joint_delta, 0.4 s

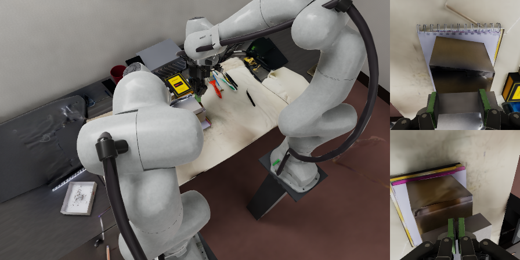R joints -30 15 46 -126 10 118 108, 433 -112 145, -37 23 -90, -92 7 40, 6. L joints -4 2 -23 -140 -31 146 -88, 432 36 146, -3 -31 -95, 100 -6 -1, 55. Camera -152 310 1056, 43 -30 -85, -57 -82 0

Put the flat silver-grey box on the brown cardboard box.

R522552501528507526520499 L490579491546488532531499
